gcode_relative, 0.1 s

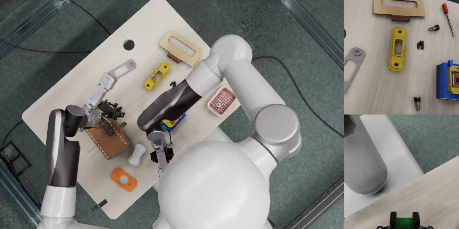R 129 71 77, -46 27 -84, 49 87 1, 21. L 395 60 190, -9 -46 -89, -96 -19 20, 14. Camera 182 -22 1421, 5 -4 -100, -67 -74 0

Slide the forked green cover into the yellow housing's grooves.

T1 G91 G1 X-1.0 Y-11.2 Z3.8 A0.0 B0.3 C3.1 S0.0
T2 G91 G1 X0.0 Y0.0 Z0.0 A0.0 B0.0 C0.0 S13.7
